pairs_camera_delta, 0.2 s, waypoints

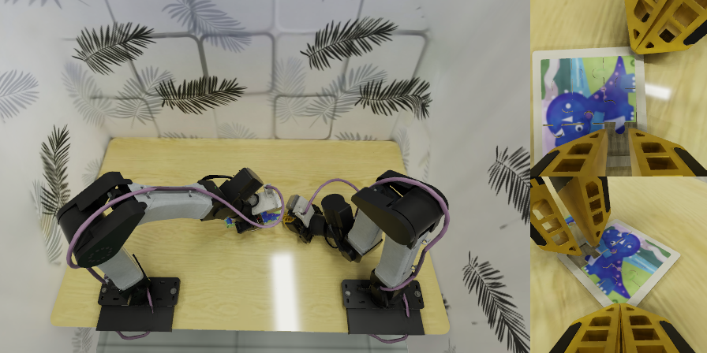R 62 121 903, -79 -10 60, 43 -79 44, 0. L -21 117 892, 43 31 85, 32 83 -46, 16. Camera 866, 0 -48 -88

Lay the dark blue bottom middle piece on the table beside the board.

R: position x=+9 y=+18 z=+10 rotation rx=-4.0 ry=+3.4 rz=-1.3 | L: position x=+5 y=+2 z=+7 rotation rx=+0.8 ry=+0.3 rz=-1.3 grip=-1
